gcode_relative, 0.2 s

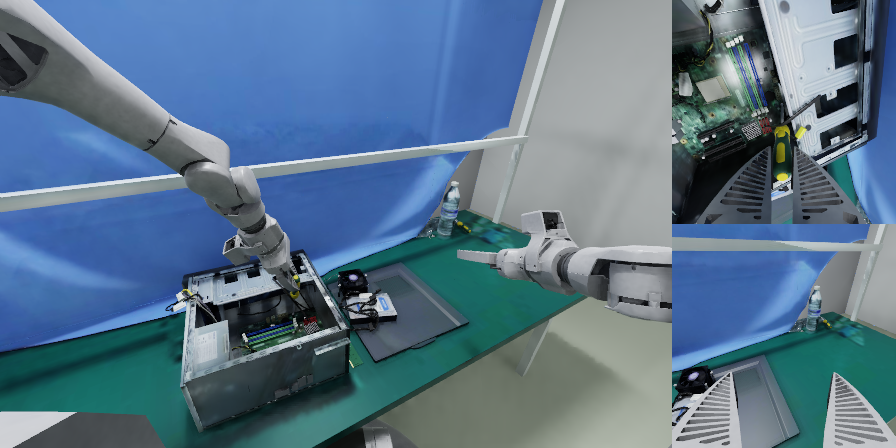R 316 -349 288, 88 2 -47, 1 -100 -2, 119. L 343 134 182, 34 -24 -91, 94 12 32, 26. Base. Camera -242 24 655, 89 -1 -45, -1 -100 0

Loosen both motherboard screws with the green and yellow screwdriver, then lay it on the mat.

T2 G91 G1 X-0.8 Y-0.6 Z-2.0 A0.0 B0.0 C0.0 S0.0
